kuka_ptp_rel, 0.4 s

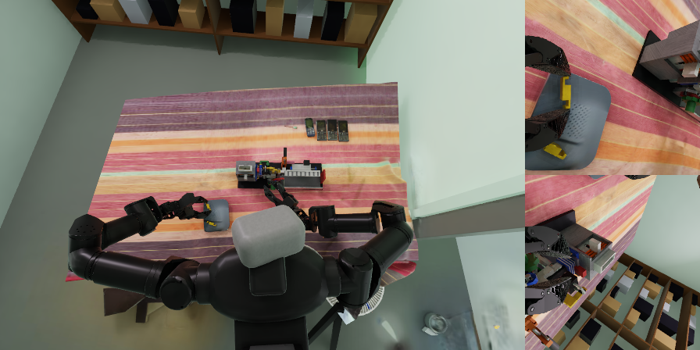R joints 133 -127 -72 -113 -18 -5 -48, 374 -24 141, 78 60 -17, 59 -64 49, 28. L joints 68 105 14 -108 48 -7 -16, 302 275 51, 19 -59 -79, -94 -34 2, 48. Camera 66 0 1286, 30 0 -96, -5 -100 -2

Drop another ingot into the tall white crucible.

R: GRIP(29.0)
L: PTP_REL {A1 -12.91, A2 -7.59, A3 -5.31, A4 -5.31, A5 -3.67, A6 7.98, A7 -5.55}
L: GRIP(4.2)
